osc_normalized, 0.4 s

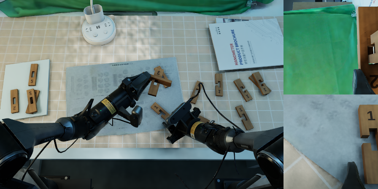R 235 -96 18, 46 52 -72, 75 -67 -1, 44. L 307 -6 187, 69 -72 -6, -5 4 -100, 24. Camera -21 -4 855, 38 1 -92, 2 -100 0

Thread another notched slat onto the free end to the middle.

[0.019, 0.025, -0.024, 0.000, 0.000, 0.000, 0.11, 0.000, 0.000, 0.000, 0.000, 0.000, 0.000, 1.00]
